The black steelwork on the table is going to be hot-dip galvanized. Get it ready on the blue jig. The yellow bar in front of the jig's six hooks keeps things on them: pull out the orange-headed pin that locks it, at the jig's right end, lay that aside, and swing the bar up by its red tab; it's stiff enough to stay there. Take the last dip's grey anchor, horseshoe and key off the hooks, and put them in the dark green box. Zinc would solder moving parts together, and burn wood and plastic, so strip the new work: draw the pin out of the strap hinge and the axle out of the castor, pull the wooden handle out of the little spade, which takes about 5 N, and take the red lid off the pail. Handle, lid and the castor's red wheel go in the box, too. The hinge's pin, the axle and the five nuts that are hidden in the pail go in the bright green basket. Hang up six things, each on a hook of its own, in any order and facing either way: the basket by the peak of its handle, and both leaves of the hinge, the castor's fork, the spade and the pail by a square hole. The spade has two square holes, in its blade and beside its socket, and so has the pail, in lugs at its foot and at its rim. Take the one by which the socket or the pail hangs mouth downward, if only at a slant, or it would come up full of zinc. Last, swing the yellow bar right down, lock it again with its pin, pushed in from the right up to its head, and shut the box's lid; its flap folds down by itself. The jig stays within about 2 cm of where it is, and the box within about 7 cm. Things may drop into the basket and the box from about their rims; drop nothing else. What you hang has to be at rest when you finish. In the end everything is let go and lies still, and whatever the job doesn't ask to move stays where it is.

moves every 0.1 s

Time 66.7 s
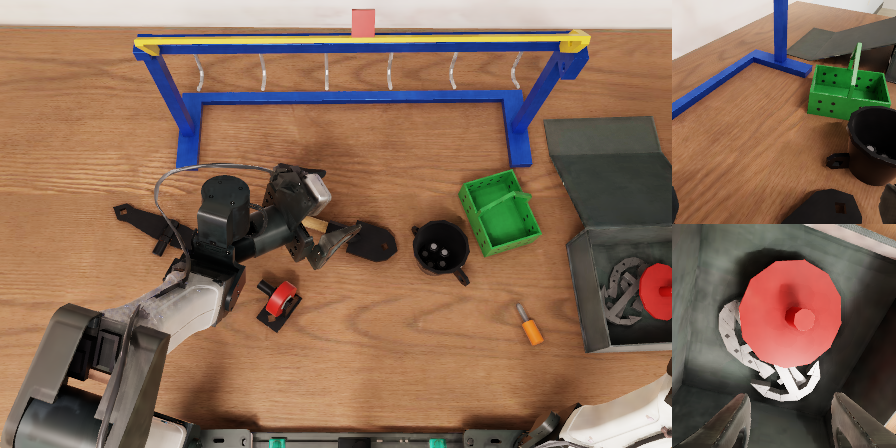C570 R627697298498600497536498407040 L503689324583529548551498414095

R504483505504499497500 L560549459502540494500
R504484505504499497500 L557542462504538493500
R504484505504499497500 L551523477505528494500
R503484505504499497500 L545513486503518495500
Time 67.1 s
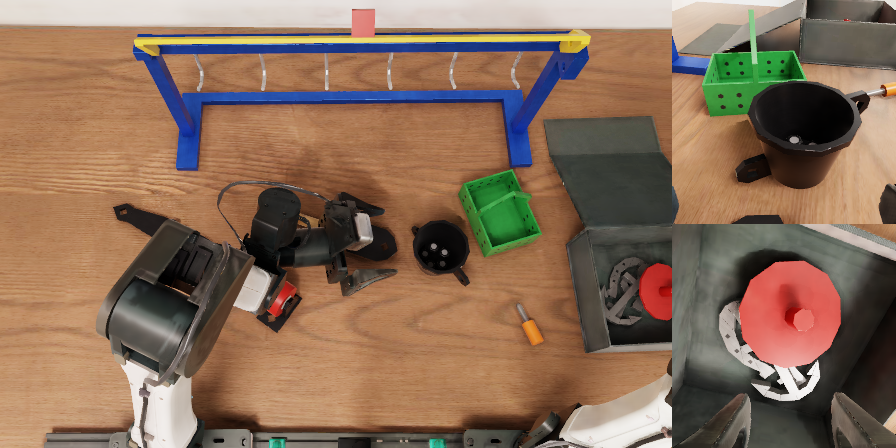C570 R627697298498600497536498407040 L523705313596523514515498401095

R503484505504499497500 L533504493503510497500
R503484505504499497500 L524503497501505498500
R503484505504499497500 L513503499
R503484505503499497500 L508502502
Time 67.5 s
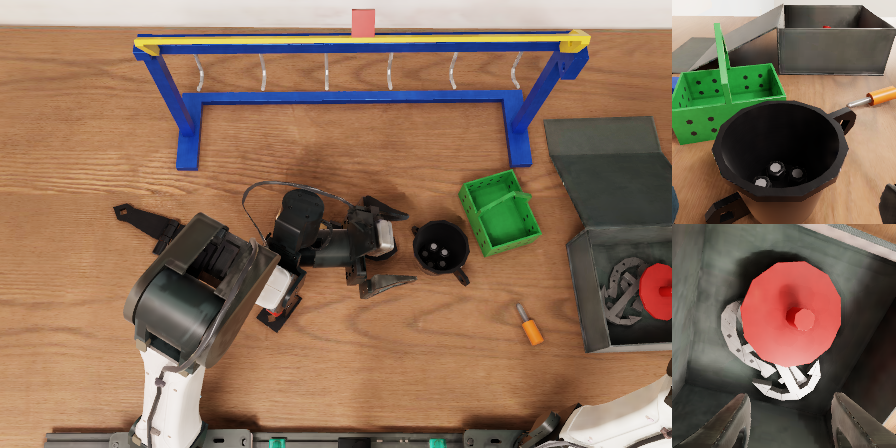C570 R628695298498600498536499407040 L530706311598521508508500400095

R503487505503499497500 L505502503
R502492503502499498500 L504502503
R501496502 L504503502
R501497502 L504503502
R501497502 L504503502
R501497501 L504502502
R501497501 L504502502
R500497501 L504502502
R500497501 L504502502
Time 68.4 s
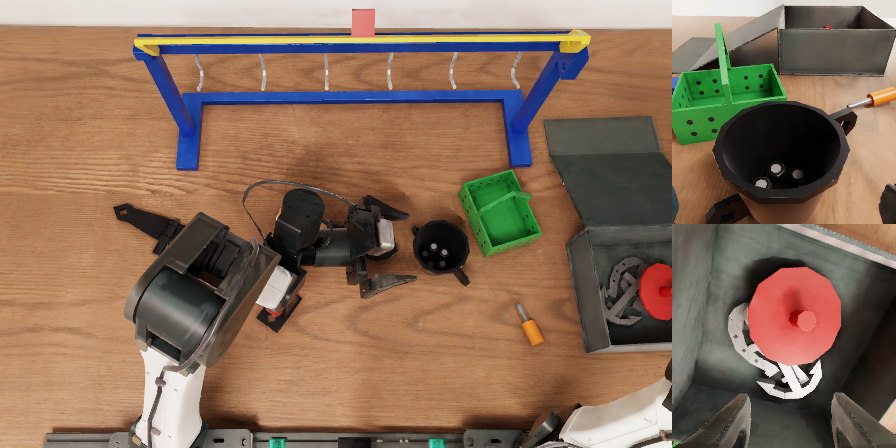C570 R628694299500600500536500407040 L530706311598520508508500400095

R500497501 L504502502
R500497501 L503502501
R500497501 L502502501
R501497501
